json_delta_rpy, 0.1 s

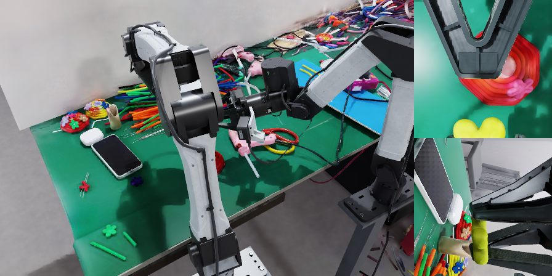R 315 69 138, 34 92 -21, 7 20 98, 32. L 332 121 135, -16 -42 -89, -95 32 2, 27. Camera -327 428 756, 64 -35 -68, -48 -88 -1

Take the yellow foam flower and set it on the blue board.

{"right": {"position": {"x": 0.5, "y": 2.7, "z": -0.8}}, "left": {"position": {"x": -0.6, "y": 0.9, "z": -2.0}, "rotation": {"roll": 0.3, "pitch": 0.5, "yaw": 0.3}, "grip": 0.21}}
